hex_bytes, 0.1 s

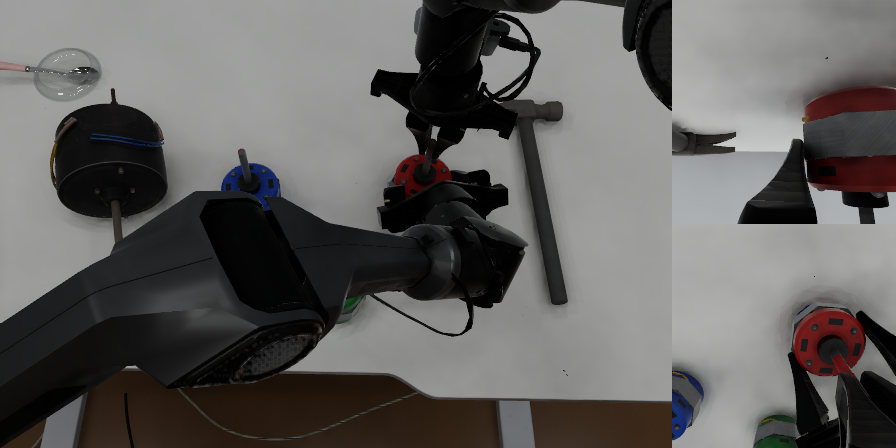R 109 562 386, 0 100 0, 93 0 -38, 8. L 110 646 380, -16 66 74, -98 0 -21, 72. Camera 685, 1 89 45, 100 -1 0

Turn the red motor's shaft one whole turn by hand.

8008008007FD7FF57AFFF8008008008008008006BE
